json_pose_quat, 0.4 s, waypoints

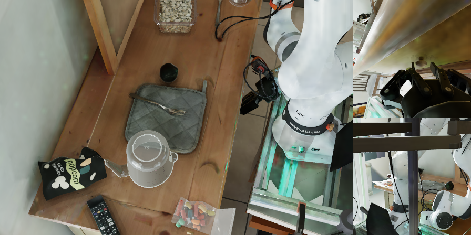R 209 -36 -128, 66 58 -48, 9 -70 -71, 48. Camera 172 698 1122, 14 -47 -87, -96 -29 0
{"arm": {"position": [0.209, -0.036, -0.128], "rotation": [0.377, -0.856, 0.095, -0.341], "gripper": 0.048}}

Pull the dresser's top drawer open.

{"arm": {"position": [0.217, -0.031, -0.132], "rotation": [0.387, -0.848, 0.090, -0.350]}}
